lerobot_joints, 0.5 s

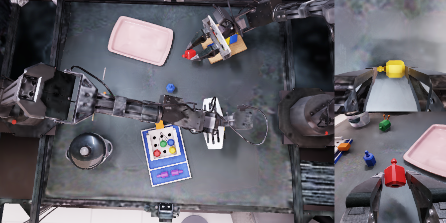R joints -54 30 27 90 74 -138, 197 -66 65, -44 86 -24, 90 42 -14, 31. L joints -4 45 -24 8 39 -15, -35 -170 23, 4 -50 -87, -100 -9 1, 44. Camera -104 4 708, 15 1 -99, 4 -100 0
{"right_j1.pos": -54.3, "right_j2.pos": 29.5, "right_j3.pos": 26.9, "right_j4.pos": 89.9, "right_j5.pos": 73.6, "right_j6.pos": -137.7, "right_grip.pos": 45, "left_j1.pos": -4.2, "left_j2.pos": 45.4, "left_j3.pos": -24.0, "left_j4.pos": 7.5, "left_j5.pos": 39.0, "left_j6.pos": -15.5, "left_grip.pos": 65}

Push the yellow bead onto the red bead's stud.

{"right_j1.pos": -54.3, "right_j2.pos": 29.5, "right_j3.pos": 26.9, "right_j4.pos": 89.9, "right_j5.pos": 73.6, "right_j6.pos": -137.7, "right_grip.pos": 33, "left_j1.pos": -4.7, "left_j2.pos": 35.6, "left_j3.pos": -15.4, "left_j4.pos": 15.0, "left_j5.pos": 42.7, "left_j6.pos": -32.0, "left_grip.pos": 49}
